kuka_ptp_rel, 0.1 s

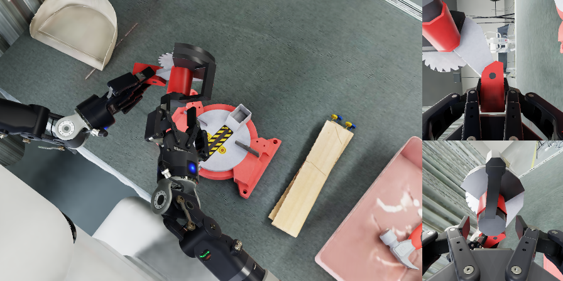R joints -29 -17 71 -117 -1 47 -23, 378 59 250, 80 57 -17, 30 -63 -72, 66. L joints -28 45 -82 -99 -141 28 -48, 417 171 173, 96 -29 -1, 0 3 -100, 33. Camera 138 -179 1102, 24 16 -96, 56 -83 0

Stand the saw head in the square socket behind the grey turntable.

R: PTP_REL {A1 -0.15, A2 0.25, A3 -0.02, A4 0.53, A5 -0.02, A6 -0.28, A7 0.03}
R: GRIP(66.3)
L: GRIP(0.0)
